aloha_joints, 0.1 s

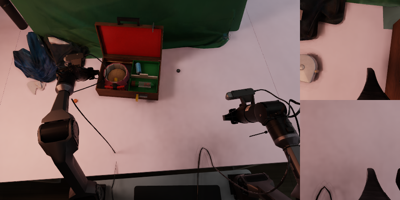R joints 3 68 -51 2 60 -4, 246 -278 166, 30 2 -95, 9 -100 0, 33. L joints 9 119 -93 -10 37 11, 527 335 98, 52 -5 -85, 4 -100 8, 35. Camera -2 56 903, 42 -1 -91, -7 -100 -2
[0.165, 2.078, -1.620, -0.175, 0.653, 0.187, 0.35, 0.057, 1.192, -0.886, 0.036, 1.052, -0.076, 0.33]

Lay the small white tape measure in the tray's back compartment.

[0.232, 2.076, -1.587, -0.205, 0.620, 0.276, 0.36, 0.057, 1.192, -0.886, 0.036, 1.052, -0.076, 0.33]
